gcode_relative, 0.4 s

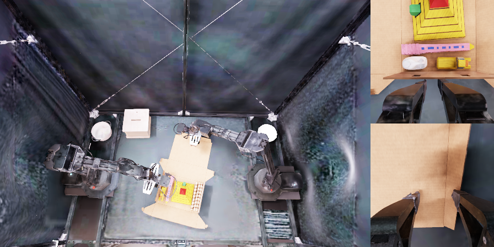R 245 -79 31, 0 0 -100, 98 -22 0, 42. L -22 133 85, -6 -33 -94, -97 23 -3, 16. Camera -224 7 1250, 43 -1 -90, 1 -100 2

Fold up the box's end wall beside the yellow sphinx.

T1 G91 G1 X0.0 Y0.0 Z0.0 A0.0 B0.0 C0.0 S41.7
T2 G91 G1 X0.2 Y0.3 Z-0.3 A0.0 B0.0 C0.0 S16.1
